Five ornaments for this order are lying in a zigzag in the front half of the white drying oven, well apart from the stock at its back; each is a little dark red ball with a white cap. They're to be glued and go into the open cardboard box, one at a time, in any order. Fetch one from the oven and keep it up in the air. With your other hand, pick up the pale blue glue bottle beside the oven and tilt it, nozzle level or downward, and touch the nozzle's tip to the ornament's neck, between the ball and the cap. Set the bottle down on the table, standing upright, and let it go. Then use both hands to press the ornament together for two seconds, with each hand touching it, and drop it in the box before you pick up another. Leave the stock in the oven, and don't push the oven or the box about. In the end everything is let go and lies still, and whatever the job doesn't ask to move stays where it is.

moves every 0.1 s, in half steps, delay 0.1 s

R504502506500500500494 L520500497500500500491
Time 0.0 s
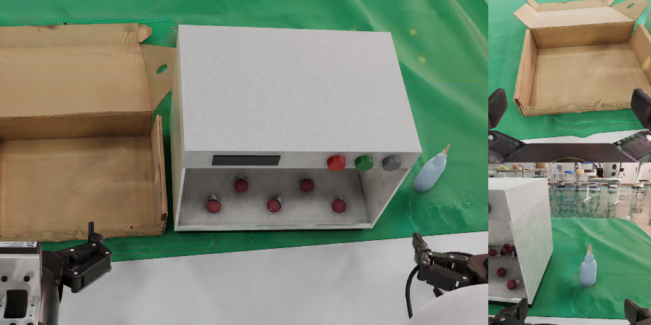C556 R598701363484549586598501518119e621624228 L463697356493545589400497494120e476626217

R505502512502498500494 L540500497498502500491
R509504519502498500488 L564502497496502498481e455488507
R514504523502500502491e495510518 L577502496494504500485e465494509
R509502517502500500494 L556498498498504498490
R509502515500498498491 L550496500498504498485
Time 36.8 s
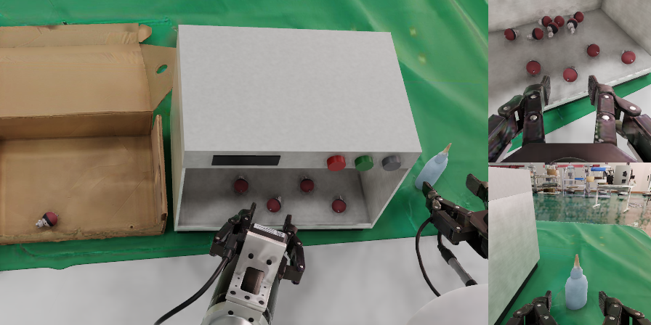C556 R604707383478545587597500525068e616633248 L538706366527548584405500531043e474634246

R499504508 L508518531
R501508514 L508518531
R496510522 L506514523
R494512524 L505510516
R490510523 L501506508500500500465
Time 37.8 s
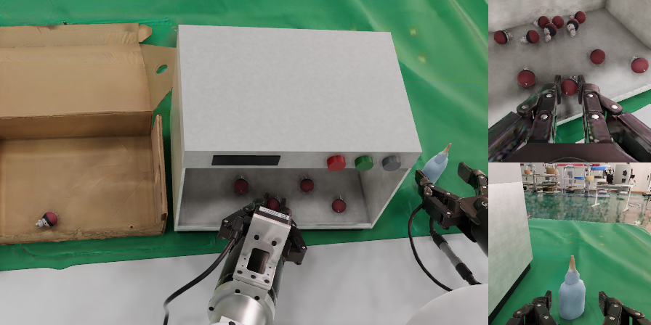C556 R604711391478545587597499525068e613634258 L540710373527547584405500531019e479636252

R491504513 L499488492
R493504510 L495478486
R494502506 L495478486
R494500502500500500460 L497482488
R494498502500500500460 L499486488
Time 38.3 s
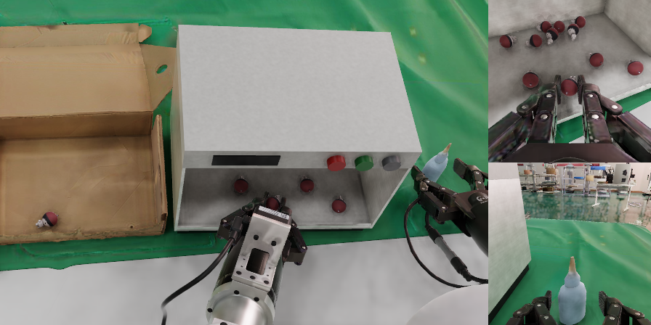C556 R603712394478545587597499524063e612635261 L539706371527547584405500531019e476635250

R494500500500500500460 L499488490
R494502498500498500471 L499490490
R494502498500498500472 L499490490
R496502498500500500472 L499490490
R498500500500500500473 L499490490
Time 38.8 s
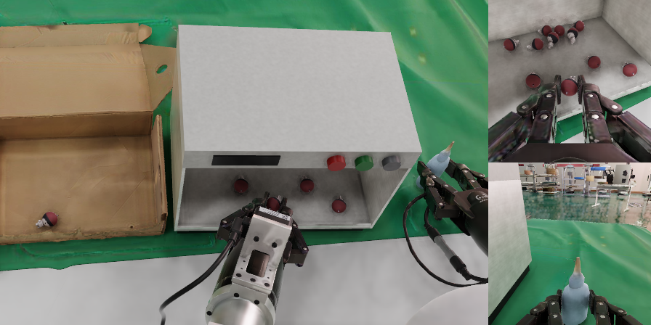C556 R603712394478545587597499525038e612635261 L539703369527547584405500531019e474635249

L498494494
L498500496
hold
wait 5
R500490498502496494490 L499496492
R500480496503492488490 L497492486500502498490
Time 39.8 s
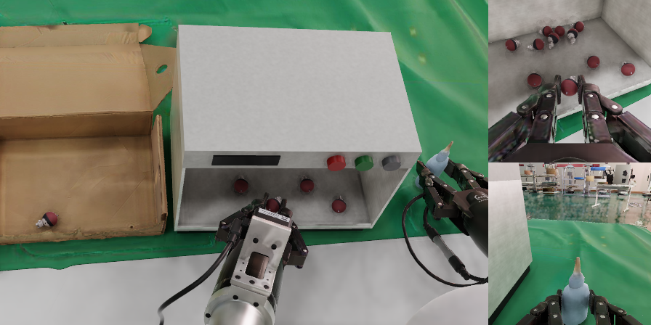C556 R602712394478545587597499525038e613634261 L539702368527547584405500531019e472634248

R503466490505486482490 L494488477500504500490
R501458488508480477490 L492484473502504500490
R500462474510478473490 L494484471502506500490
R497466462510476471490 L494486469
R496476452510476471490 L496486472500506500490
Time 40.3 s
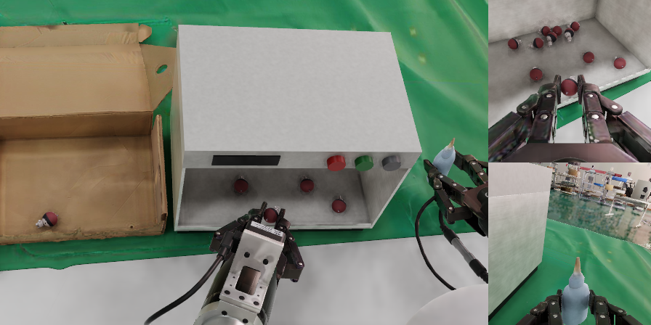C556 R602704390473544586590479539038e619632254 L537699362530547583406500534019e467632244

R498476452510476469490 L502488468500508498490
R496480448510476471490 L502490470500508500490
R498480448512476471490 L504492470502508500490
R498484446512478473490 L506492472502510498490
R500482446512478473490 L504496470500510500490
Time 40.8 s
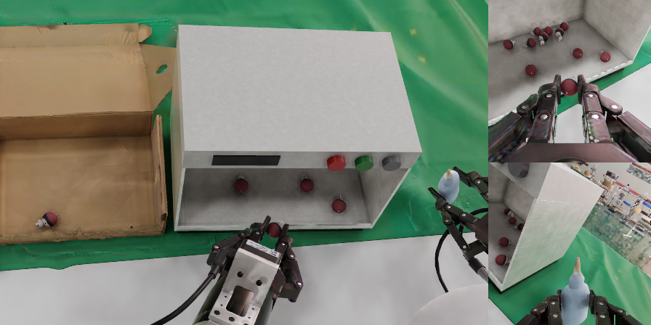C556 R600699378467544583571454553038e623629244 L537696356535546582408500540019e462629240

R496482446512476473490 L504494476500508500490
R496484446512476473490 L508494475502508500490
R494486451514476473490 L508496475502510500490
R489486453514476471490 L508498477500508500490
R485486459514478473490 L505496480500508500490
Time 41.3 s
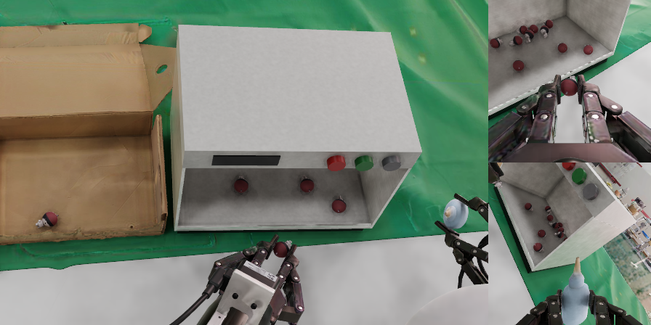C556 R597695363459544580540430559038e624625233 L540695348543545578412500548019e458625236

R479486462514478473490 L510494479500508500490
R474488468516478475490 L506496478502508500490
R470488472516476475490 L510496479502508498490e502494478
R468490478516476475490 L505502480500508500490
R463490481516476473490 L503502482500506500490
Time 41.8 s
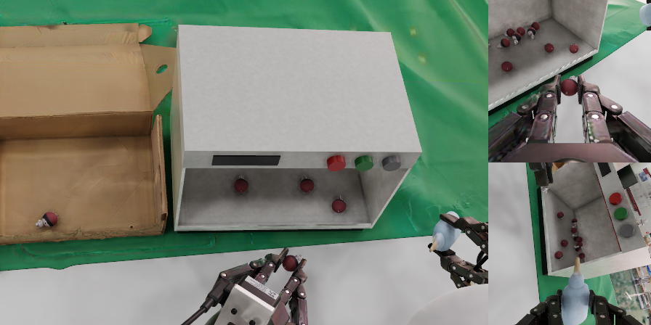C556 R591693355453544576508416553038e623623227 L542693343549544575416500554019e456623233

R453492488516478475490 L503500484500506500490
R446492494518476475490 L505500482500506500490
R446492500518478477490 L505498484502506500490
R445492508518480479490 L507498482500506500490
R445492512515482481490 L505500484500506502490
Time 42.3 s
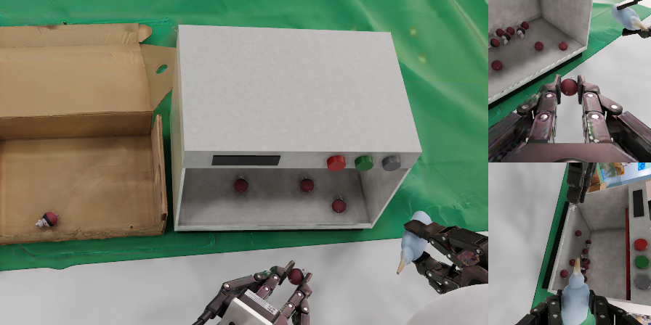C556 R579692352447545572477411539038e621623226 L544693338553543573419501559019e454622232

R449492514515482483490 L507496488502506500490
R451492514515484485490 L507498486502506500490
R453494513513486485490 L505500488502506500490
R455494511513486487490 L503500490500506500490
R457492511513486487490 L503502490
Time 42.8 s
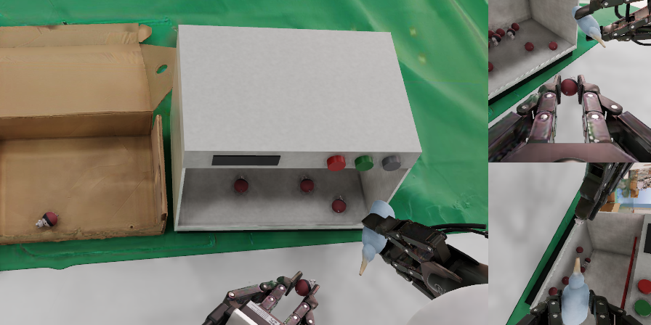C556 R566692354444545569458412523038e618626229 L546692335557543570422501563019e451620234

R463496509511486487490 L503500492500504500490
R463494509511486489490 L505498490
R467494510511488489490 L502498494502504502490
R469496506511490491490 L505498492
R482494505508494495490 L502498496
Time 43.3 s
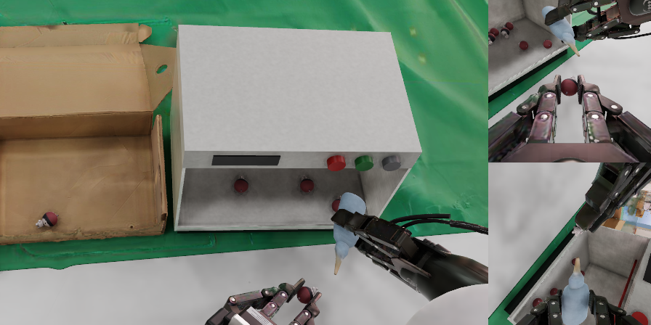C556 R558692355441545567447416510038e618627232 L546692333559543568424501565019e449619235

R486496503506496496490 L502498496502502500490
R484498501506494494490 L502498496
R484498501504496496490 L500502498500502500490
R490498501504496496490
R490498497504496494490
